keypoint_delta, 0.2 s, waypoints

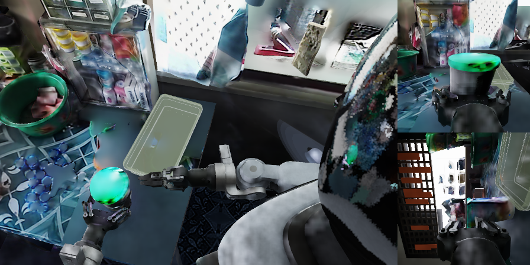R -147 729 319, -100 -1 -5, -1 100 0, 28. L -238 802 325, 18 21 96, 98 0 -18, 90. Camera 873, 0 84 54, 100 0 0

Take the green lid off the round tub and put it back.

R497501496500505499500496499 L500500500459500507541500492
